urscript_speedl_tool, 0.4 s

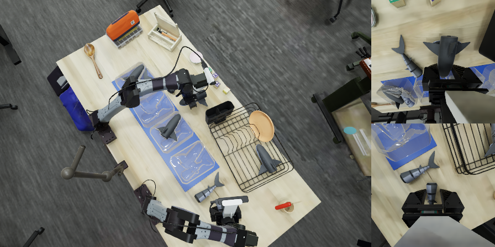R 181 1203 -63, -3 86 51, 99 -3 11, 54. L 20 1199 497, 10 99 4, 37 0 -93, 50. Camera 1258, 0 96 29, 100 0 0

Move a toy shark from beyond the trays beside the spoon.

speedl(in_tool([0.014, 0.000, -0.040, 0.01, 0.02, 1.25]), a=5) # right
rq_move(59) # right
speedl(in_tool([-0.008, -0.136, -0.054, 0.03, 0.03, -0.72]), a=5) # left
rq_move(228) # left
